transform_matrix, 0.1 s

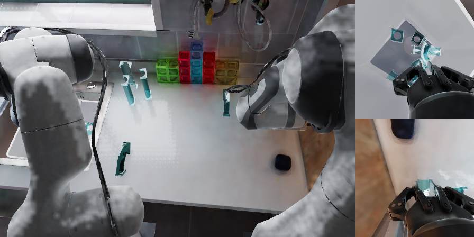R 451 -210 242, 14 -1 -99, -1 100 -1, 42. L 461 606 106, 1 30 -95, 77 60 19, 26. Camera -106 -12 1117, 53 11 -84, 10 -99 -6
right matrix: -0.990 -0.007 0.139 0.451 -0.008 1.000 -0.013 -0.210 -0.138 -0.014 -0.990 0.242; gripper: 0.042
left matrix: -0.634 0.774 0.007 0.461 0.740 0.603 0.297 0.606 0.225 0.193 -0.955 0.106; gripper: 0.026

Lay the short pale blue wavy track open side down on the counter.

right matrix: -0.994 0.002 0.112 0.449 0.000 1.000 -0.018 -0.210 -0.112 -0.018 -0.994 0.230; gripper: 0.002
left matrix: -0.686 0.721 0.093 0.448 0.700 0.621 0.352 0.620 0.196 0.307 -0.931 0.076
